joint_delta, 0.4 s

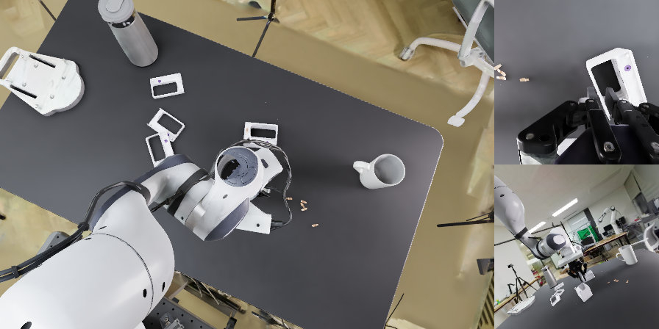R joints -12 14 0 -138 0 153 -30, 490 -109 93, 2 -3 -100, -31 95 -3, 19. Camera 400 -163 964, 18 9 -98, 47 -88 0

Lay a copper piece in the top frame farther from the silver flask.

R500533466557544465652501
